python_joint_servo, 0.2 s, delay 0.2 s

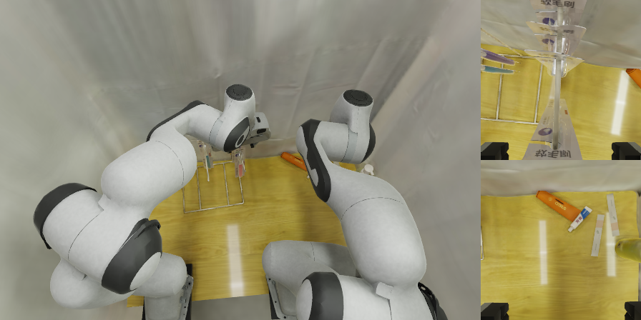R joints -7 -36 -11 -152 -8 116 31, 329 -348 347, -2 -1 -100, 3 -100 0, 78. L joints -7 -8 -29 -132 -5 125 0, 398 -66 316, 0 -1 -100, 20 -98 1, 72. Camera -91 -42 1126, 48 -2 -88, -5 -100 -1
right.servo_j([-0.126, -0.628, -0.198, -2.658, -0.140, 2.019, 0.540])
right.gripper.move(0.078)
left.servo_j([-0.124, -0.137, -0.507, -2.300, -0.084, 2.186, 0.005])
left.gripper.move(0.072)

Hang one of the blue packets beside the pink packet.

left.servo_j([-0.119, -0.227, -0.421, -2.291, -0.112, 2.070, 0.170])
left.gripper.move(0.073)
